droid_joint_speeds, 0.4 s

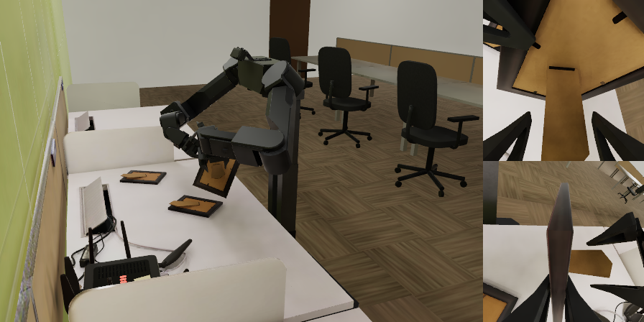R joints -51 16 67 -95 26 72 -46, 372 68 266, -65 61 -45, 39 78 49, 14. L joints 46 -51 -65 111 75 -53 -75, 364 157 251, -27 -36 -89, -94 30 17, 64. Torso joints 20. Base. Camera 839 1625 839, -34 -87 -34, -93 37 0

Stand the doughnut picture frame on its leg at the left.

[-0.03, 0.00, 0.06, 0.00, -0.06, -0.04, 0.02, 1.00, 0.00, -0.01, -0.02, 0.00, 0.00, 0.00, -0.01, 0.32, 0.000, 0.000, 0.000, 0.000]
